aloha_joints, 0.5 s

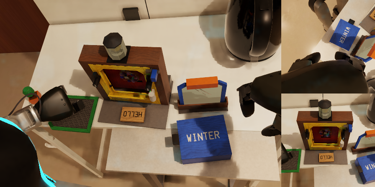R joints -38 -101 52 12 13 -39 15, 253 -266 188, -25 25 -94, 74 67 -2, 33, tips -30 63 127, -28 104 123, -56 44 54. L joints -25 62 -56 20 70 -6 40, 308 224 16, 49 20 -85, 37 -93 0, 0, tips 5 84 126, 0 88 128, 43 41 59. Camera 22 -196 708, 44 27 -86, 21 -96 -20
[-0.431, 1.080, -0.981, 0.356, 1.226, -0.098, 0.694, 0.00, 0.005, 0.084, 0.126, 0.000, 0.088, 0.128, 0.043, 0.041, 0.059, -0.664, -1.761, 0.901, 0.214, 0.227, -0.686, 0.265, 0.35, -0.030, 0.063, 0.127, -0.028, 0.104, 0.123, -0.056, 0.044, 0.054]

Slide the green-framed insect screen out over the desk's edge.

[-0.354, 1.130, -0.977, 0.244, 1.207, -0.063, 0.666, 0.00, 0.005, 0.084, 0.126, 0.000, 0.088, 0.129, 0.043, 0.041, 0.059, -0.664, -1.761, 0.901, 0.214, 0.227, -0.686, 0.265, 0.31, -0.030, 0.062, 0.127, -0.028, 0.105, 0.123, -0.056, 0.044, 0.054]
